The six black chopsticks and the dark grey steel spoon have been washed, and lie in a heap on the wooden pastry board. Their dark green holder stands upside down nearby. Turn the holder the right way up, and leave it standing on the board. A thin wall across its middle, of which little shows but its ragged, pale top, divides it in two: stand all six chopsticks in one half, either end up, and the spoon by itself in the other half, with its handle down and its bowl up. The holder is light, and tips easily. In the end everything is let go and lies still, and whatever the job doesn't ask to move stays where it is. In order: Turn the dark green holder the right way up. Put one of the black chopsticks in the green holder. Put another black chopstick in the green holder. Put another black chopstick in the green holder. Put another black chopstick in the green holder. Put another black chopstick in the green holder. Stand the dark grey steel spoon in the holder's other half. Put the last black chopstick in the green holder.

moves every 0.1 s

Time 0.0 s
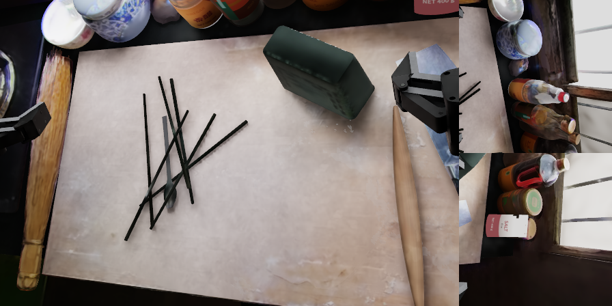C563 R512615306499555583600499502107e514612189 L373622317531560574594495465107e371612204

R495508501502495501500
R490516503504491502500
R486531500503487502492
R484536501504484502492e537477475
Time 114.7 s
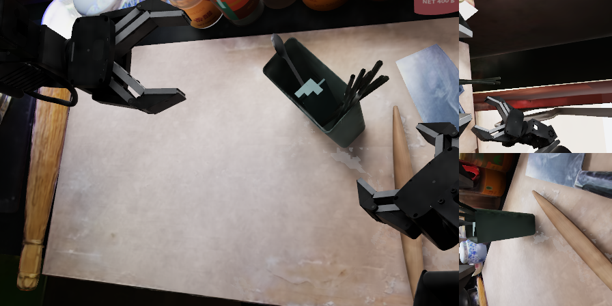C563 R489642287451564559423501436082e517603172 L443607310599515493491511401079e334552278

hold
hold
hold
hold
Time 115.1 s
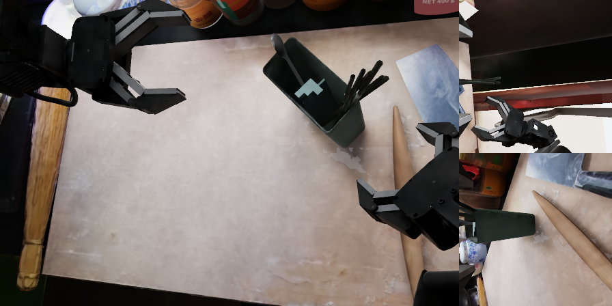C563 R489642287451564559423501436082e517603172 L443607310599515493491511401079e334552278

done
